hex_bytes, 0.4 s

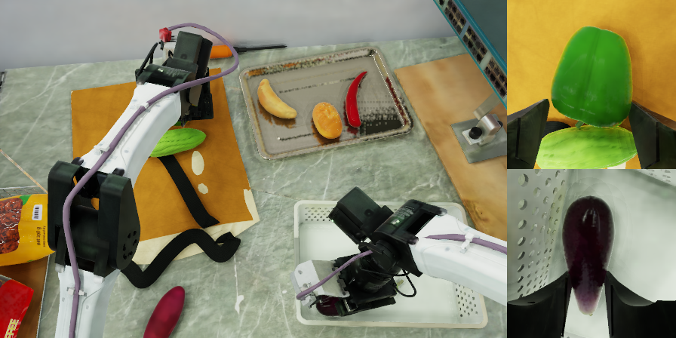R 176 777 161, -25 95 -19, -28 12 95, 34. L -178 753 525, -34 76 56, 94 24 24, 87. Camera 804, -1 89 46, 100 1 0

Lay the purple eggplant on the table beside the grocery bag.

94B7D74A78247FB793FFF7DA6CA52080281F7E9002
